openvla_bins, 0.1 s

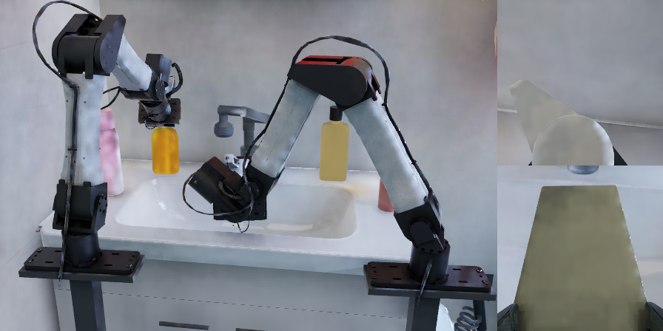R -15 81 1207, 5 1 100, 100 -1 -5, 65. L -221 -116 1437, 0 23 97, 100 2 -1, 25. Camera 659, 0 -94 -35

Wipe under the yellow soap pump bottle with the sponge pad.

140 132 122 126 129 129 66 128 130 128 128 128 128 0
